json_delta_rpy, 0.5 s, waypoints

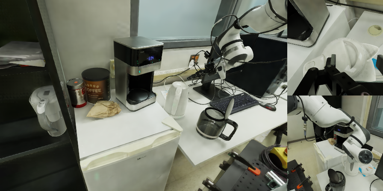R 642 -250 271, 62 48 -62, 39 -87 -29, 70. Camera 159 496 658, 65 -52 -55, -59 -81 7

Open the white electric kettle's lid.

{"arm": {"position": {"x": 36.2, "y": 15.1, "z": -27.2}, "rotation": {"roll": 2.6, "pitch": 1.3, "yaw": 0.2}, "grip": 0.80}}
